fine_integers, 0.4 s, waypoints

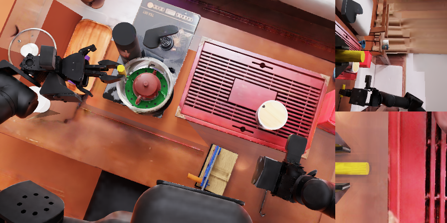R 221 -289 18, 10 -2 -99, -11 -99 1, 45. L 379 212 289, 17 -98 -1, -98 -17 -1, 18. Camera 156 37 1252, 15 3 -99, 21 -98 0
22082,-28855,1795,31206,-1664,1651,4465,37918,21202,28892,13417,-11311,13375,1767

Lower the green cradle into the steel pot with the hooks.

22110,-28870,8714,31209,-1665,1661,4456,37928,21200,28907,13411,-11324,13373,0
